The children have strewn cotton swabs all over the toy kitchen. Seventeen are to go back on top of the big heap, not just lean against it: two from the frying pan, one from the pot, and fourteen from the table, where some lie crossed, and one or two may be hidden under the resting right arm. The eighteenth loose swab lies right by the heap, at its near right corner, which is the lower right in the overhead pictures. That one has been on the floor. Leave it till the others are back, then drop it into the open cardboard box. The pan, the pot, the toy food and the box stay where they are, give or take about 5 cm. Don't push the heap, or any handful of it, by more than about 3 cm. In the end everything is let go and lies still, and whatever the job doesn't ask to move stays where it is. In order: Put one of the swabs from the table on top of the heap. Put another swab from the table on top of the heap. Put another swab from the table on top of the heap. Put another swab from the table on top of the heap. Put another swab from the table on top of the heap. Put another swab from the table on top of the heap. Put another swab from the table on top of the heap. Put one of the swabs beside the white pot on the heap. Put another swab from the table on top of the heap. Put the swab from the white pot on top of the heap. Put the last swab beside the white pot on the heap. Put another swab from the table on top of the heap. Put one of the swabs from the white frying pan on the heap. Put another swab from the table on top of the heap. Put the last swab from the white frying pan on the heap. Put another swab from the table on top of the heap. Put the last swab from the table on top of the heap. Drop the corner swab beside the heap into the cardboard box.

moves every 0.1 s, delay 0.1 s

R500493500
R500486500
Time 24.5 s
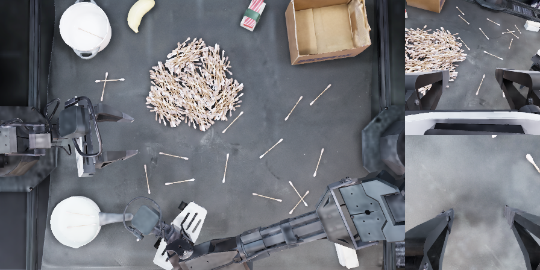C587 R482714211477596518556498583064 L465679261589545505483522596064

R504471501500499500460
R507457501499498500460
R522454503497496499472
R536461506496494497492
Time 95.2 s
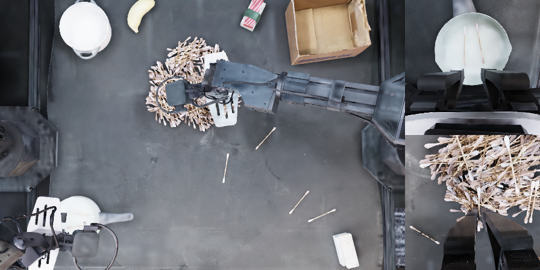C587 R511705284502600500487500599001 L419700212500600500510500600023

R500498503 L500503500
R500497502
R500498502
R500498502
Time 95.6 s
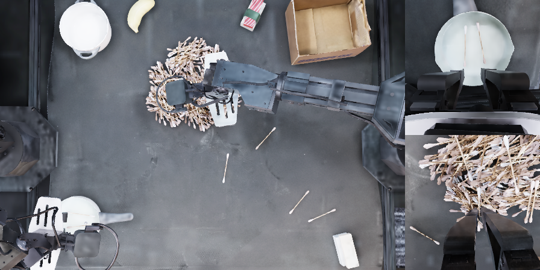C587 R511705284502600500487500599001 L419701212499600501510499600023

R500498501
R500498500
R499497501
R499497500
R499497500
R499497500
R500498501
R499498500
R499498500
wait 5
R500499501500500500522 L502500501
R500499500500500500522 L504500502
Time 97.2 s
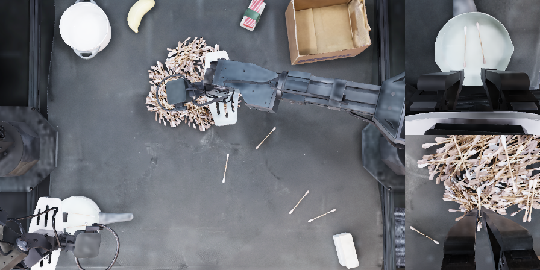C587 R511704284501600500488500599004 L419701212499600501510499600023

R500497500500500500515 L509500504
R500497499 L513499507
R504492493 L512502507
R509489487500499500500 L510504505
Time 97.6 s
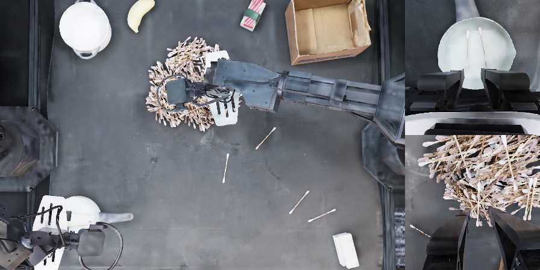C587 R511703284502600500488500599022 L422701213499600501510499599023

R522492472500496500500 L506514503
R532497457500494499500 L503523502
R543501442499492499500 L500525503
R549502434499491499500 L498524505
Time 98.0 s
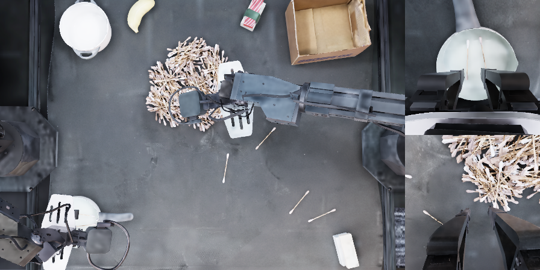C587 R520700275501600501485499599022 L424706213500600500510500600023

R553504431500491499500 L498519506
R555505430500491499500 L497515506
R557506431500490499500 L497510506
R558506432500490498500 L497507506
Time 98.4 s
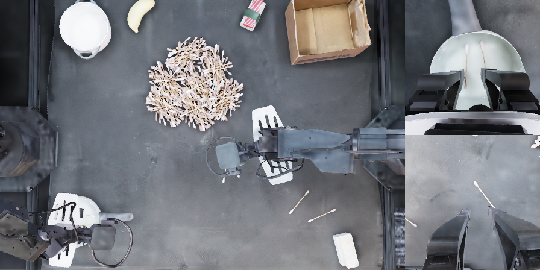C587 R537699252500600501476499597022 L424711212500600500510500600023

R558507433500490498500 L497505506
R558507434500490498500 L497504506
R554512438501490498500 L497503506
R551517443501491497500 L497502506
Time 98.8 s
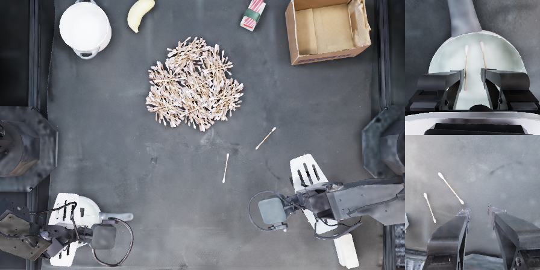C587 R556699229498600500467500594022 L424712212500600500510500600023

R541527457501493497500 L497503506
R532535469502494497500 L498502505
R519536484502496498500 L500501503500500500478
R512535493502497497500 L500500502500500500478
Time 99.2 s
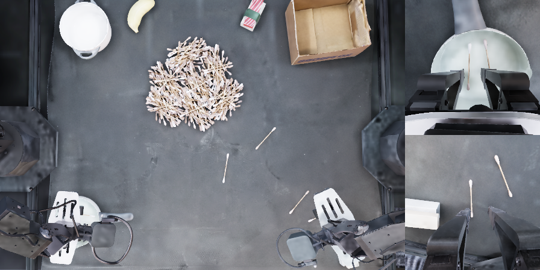C587 R568705214498600499460500592022 L424713214499600501510499600017

R508529500503499497500 L500500501500500500490
R507524502503499497500
R507518502503499497500 L500500500
R507513502503499497500 L499499501
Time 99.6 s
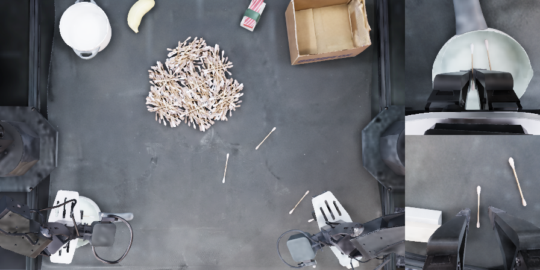C587 R569711212498600499460500591022 L424713214499600501510499600001

R508511503503499497500 L500492500
R508511503502498497500 L500486500
R507510503502498497500 L501471499
R507510503503498497500 L503458497
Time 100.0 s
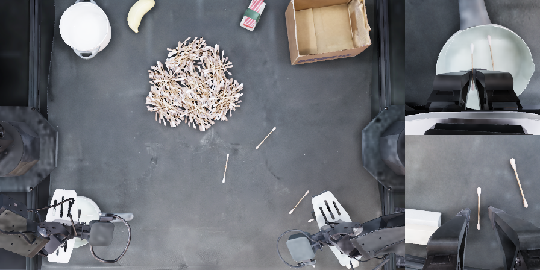C587 R570712212498600499460500592022 L423710215498600502510498599001

R505507502502499497500 L509459502498498498500
R504505501 L514467507498496498500
R503502501 L527480523499490499500
L537489534499486499500
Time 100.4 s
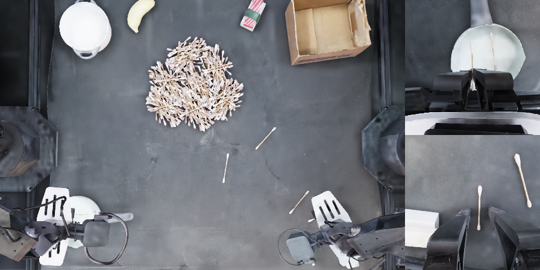C587 R571714213500600501459499591022 L425699218498600502507498600001

L548494548499481499500
L554495556499479499500
L557496560499478499500
L558496562499477498500
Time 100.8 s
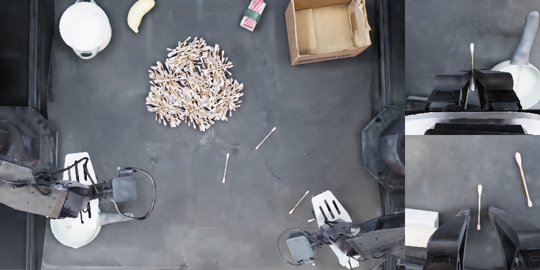C587 R571714213501600501459499591022 L439698236497600501485499599001

L560496562500477498500
L560496562500478498500
L559495562500479498500
L558495561500479498500
